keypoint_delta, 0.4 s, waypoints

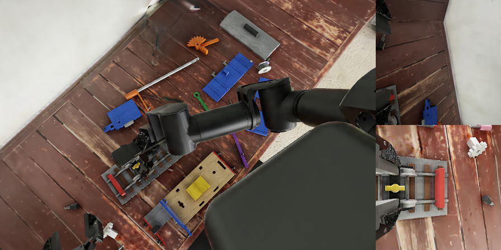R -182 879 93, -38 86 -32, -64 0 77, 40. L -335 746 -76, -44 56 70, 85 1 53, 82. Camera 953, 0 96 27, 100 0 0

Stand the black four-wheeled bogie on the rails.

R499502500475499531527499469
